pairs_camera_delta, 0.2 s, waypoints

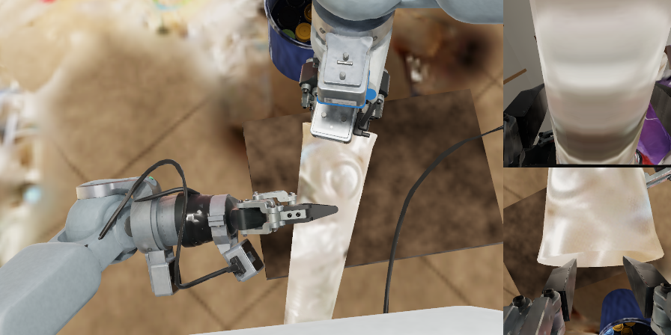R 103 -49 904, 4 42 91, -98 -16 12, 43. L 98 44 902, 96 -11 -24, 23 -9 97, 76. Camera 1205, 0 -26 -97

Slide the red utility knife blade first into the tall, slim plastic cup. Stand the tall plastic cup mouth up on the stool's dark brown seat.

R: position x=-1 y=+0 z=+1 rotation rx=+0.1 ry=-0.1 rz=+0.0 grip=+1 | L: rotation rx=+0.0 ry=+0.1 rz=+0.0 grip=-41
